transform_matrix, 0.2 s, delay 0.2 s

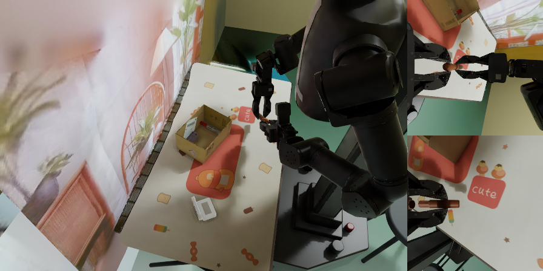R 170 -185 71, -13 30 -94, -93 -37 0, 20. L 142 -119 118, 32 -79 -53, -92 -38 1, 20. Camera 184 748 1093, 16 -59 -79, -97 -25 0
right matrix: 0.351 -0.928 -0.126 0.170 -0.877 -0.373 0.303 -0.185 -0.329 0.004 -0.944 0.071; gripper: 0.020
left matrix: 0.210 -0.924 0.319 0.142 -0.487 -0.382 -0.785 -0.119 0.848 0.010 -0.531 0.118; gripper: 0.020

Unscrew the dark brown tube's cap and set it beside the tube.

right matrix: 0.363 -0.925 -0.114 0.170 -0.886 -0.381 0.264 -0.184 -0.288 0.005 -0.958 0.067; gripper: 0.008
left matrix: 0.212 -0.924 0.318 0.141 -0.490 -0.382 -0.784 -0.117 0.846 0.011 -0.533 0.111; gripper: 0.008
